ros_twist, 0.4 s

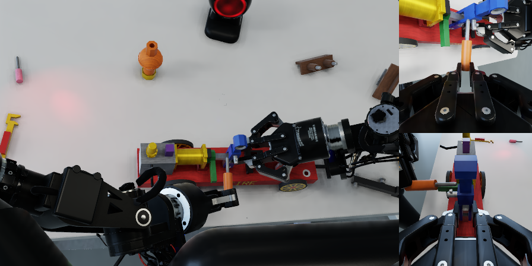R 313 -35 98, 1 87 -50, 100 0 1, 20. L 225 5 120, 30 -69 -66, -7 -71 70, 15. Camera 3 197 883, 41 -18 -89, -9 -98 16

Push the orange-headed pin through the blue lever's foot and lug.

right_twist: {linear: {x: 0.000, y: 0.000, z: 0.000}, angular: {x: 0.00, y: 0.00, z: 0.00}}
right_gripper: {position: 0.000}
left_twist: {linear: {x: -0.014, y: -0.044, z: -0.097}, angular: {x: 0.01, y: 0.14, z: 0.01}}
left_gripper: {position: 0.000}
